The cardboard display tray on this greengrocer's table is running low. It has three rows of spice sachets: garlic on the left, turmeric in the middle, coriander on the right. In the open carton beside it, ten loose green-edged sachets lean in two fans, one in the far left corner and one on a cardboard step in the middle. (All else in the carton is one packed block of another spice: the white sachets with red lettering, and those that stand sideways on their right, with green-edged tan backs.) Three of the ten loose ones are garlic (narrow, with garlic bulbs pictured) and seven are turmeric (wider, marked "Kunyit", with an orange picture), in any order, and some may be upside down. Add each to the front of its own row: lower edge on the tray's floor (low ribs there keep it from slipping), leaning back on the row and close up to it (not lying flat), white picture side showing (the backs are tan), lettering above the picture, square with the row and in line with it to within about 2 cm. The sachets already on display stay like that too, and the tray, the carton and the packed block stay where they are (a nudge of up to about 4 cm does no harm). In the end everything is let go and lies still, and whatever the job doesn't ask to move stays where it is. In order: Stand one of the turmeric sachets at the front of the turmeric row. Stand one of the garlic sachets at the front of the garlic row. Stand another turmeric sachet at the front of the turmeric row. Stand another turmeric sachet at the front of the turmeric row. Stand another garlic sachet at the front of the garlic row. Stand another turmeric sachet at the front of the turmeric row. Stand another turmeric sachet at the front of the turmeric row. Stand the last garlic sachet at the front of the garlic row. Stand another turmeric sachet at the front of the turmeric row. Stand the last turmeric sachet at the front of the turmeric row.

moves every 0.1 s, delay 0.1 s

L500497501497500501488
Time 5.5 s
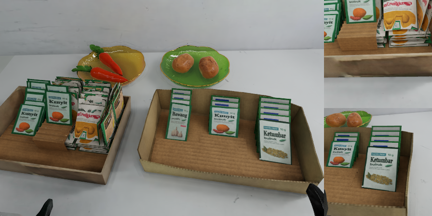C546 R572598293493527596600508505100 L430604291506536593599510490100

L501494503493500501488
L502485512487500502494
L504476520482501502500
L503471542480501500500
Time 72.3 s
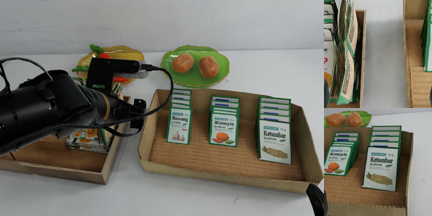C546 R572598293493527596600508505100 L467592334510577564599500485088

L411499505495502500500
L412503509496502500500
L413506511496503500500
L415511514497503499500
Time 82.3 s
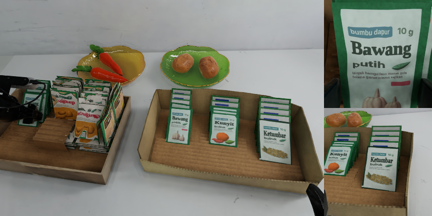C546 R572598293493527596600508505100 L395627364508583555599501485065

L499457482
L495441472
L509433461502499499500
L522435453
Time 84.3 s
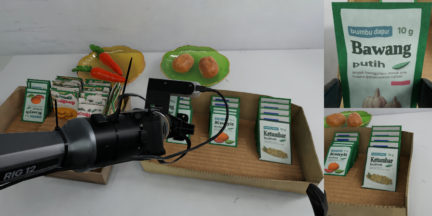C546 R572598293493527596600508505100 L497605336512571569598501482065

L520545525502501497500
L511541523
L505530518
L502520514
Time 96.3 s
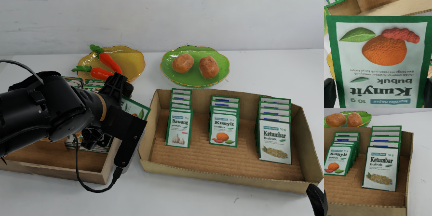C546 R572598293493527596600508505100 L475592332511575565448561439076

L591518497512537536500
L590518497512536536500
L590519496512537538500
L581517496511533535500
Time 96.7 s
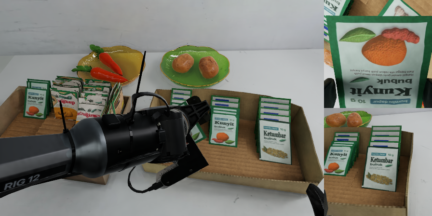C546 R572598293493527596600508505100 L507599331512571570410537478075

L571515496510529532500
L551511497508522524500
L536507499506516519500
L518503500504509511500
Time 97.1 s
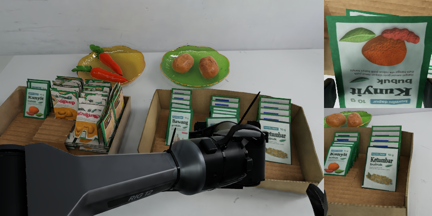C546 R572598293493527596600508505100 L530605329513568572401507511075

L507500500502504506500
L501498500501501503500
L500498500
L501498500
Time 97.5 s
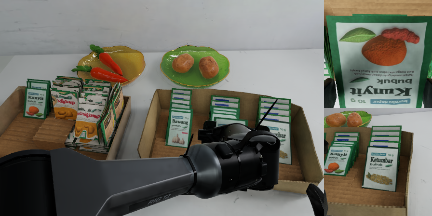C546 R572598293493527596600508505100 L533606329512567573401501515075

hold
hold
hold
hold
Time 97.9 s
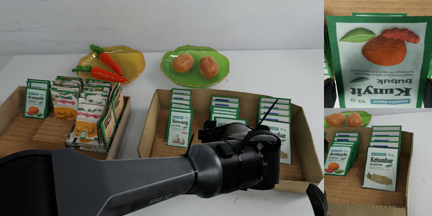C546 R572598293493527596600508505100 L533605330512567573401501515075

hold
hold
hold
hold
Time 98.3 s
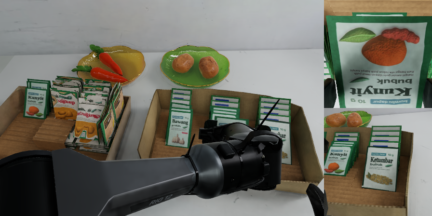C546 R572598293493527596600508505100 L533605329512567573401500516075

L502506509
L503511518
L506520533499501499500
L507527545
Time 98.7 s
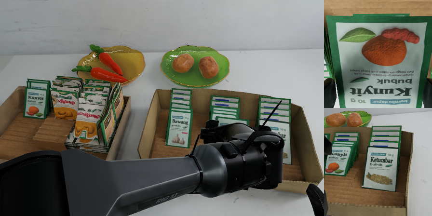C546 R572598293493527596600508505100 L534607332511567573401498516075

L507529545
L506530538
L505524523
L504517513500501497500
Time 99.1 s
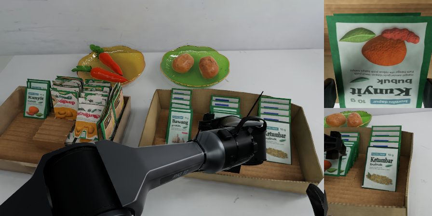C546 R572598293493527596600508505100 L535618345510568573401498516075

L503508506500501497500
L503501505500501497500
L502501503
L501500503
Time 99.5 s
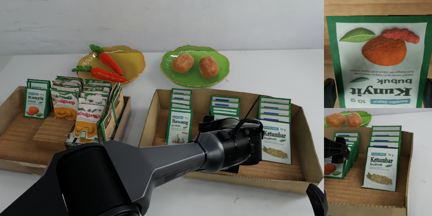C546 R572598293493527596600508505100 L536621346511568572401498517075

L501500503
L501499503
L500500503
L500500503
L501500503
L500500503
L500500503
L500500503
L500499503
L500500503
L500500503
L500500503
L500500503
L500500503
L500500503
L499500502
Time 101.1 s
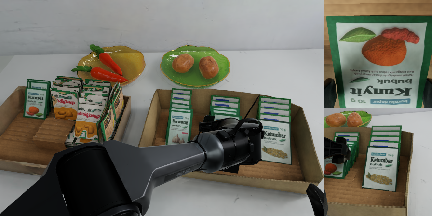C546 R572598293493527596600508505100 L536621346512568572402499517075

L499500502
hold
hold
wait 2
L499500501500499500514
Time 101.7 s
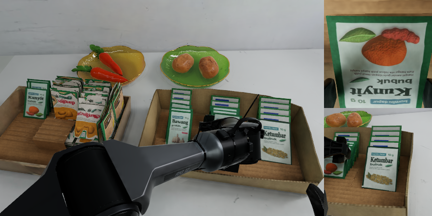C546 R572598293493527596600508505100 L536621347513568572402500518075

L499500501500499500514
L499500500500499500509
hold
hold
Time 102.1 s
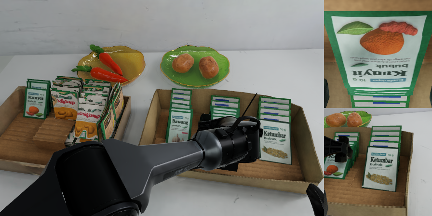C546 R572598293493527596600508505100 L536621347513568572401500517088

hold
L500490493
L500481487
L492462477
L485446468
L466441464498495495500
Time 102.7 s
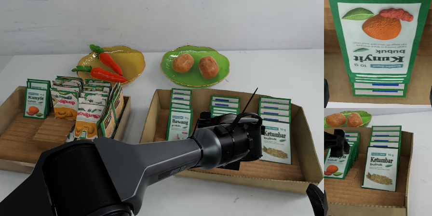C546 R572598293493527596600508505100 L535614344513567573401501516088

L450442466496490489500
L430457475493478477500
L418470484490468467500
L411480493488460460500
